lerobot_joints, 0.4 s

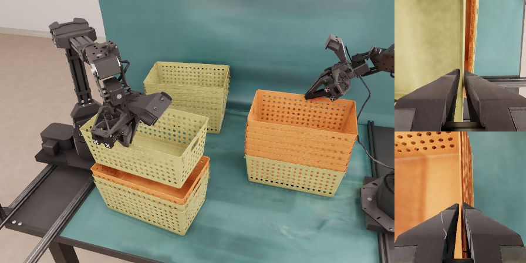R joints -55 -24 41 57 57 -78, 168 -181 246, -8 79 -61, 99 0 -13, 2. L joints -43 1 -9 5 102 -36, -220 203 289, 11 0 -99, -99 11 -11, 2. Camera -789 -166 807, 75 26 -60, 30 -95 -4
{"right_j1.pos": -55.4, "right_j2.pos": -24.1, "right_j3.pos": 40.9, "right_j4.pos": 56.9, "right_j5.pos": 56.8, "right_j6.pos": -77.6, "right_grip.pos": 2, "left_j1.pos": -43.4, "left_j2.pos": 1.4, "left_j3.pos": -8.5, "left_j4.pos": 5.2, "left_j5.pos": 101.8, "left_j6.pos": -36.3, "left_grip.pos": 2}

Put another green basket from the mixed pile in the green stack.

{"right_j1.pos": -55.4, "right_j2.pos": -24.1, "right_j3.pos": 40.9, "right_j4.pos": 56.9, "right_j5.pos": 56.8, "right_j6.pos": -77.6, "right_grip.pos": 0, "left_j1.pos": -43.5, "left_j2.pos": 1.6, "left_j3.pos": -10.0, "left_j4.pos": 5.2, "left_j5.pos": 102.1, "left_j6.pos": -35.5, "left_grip.pos": 0}
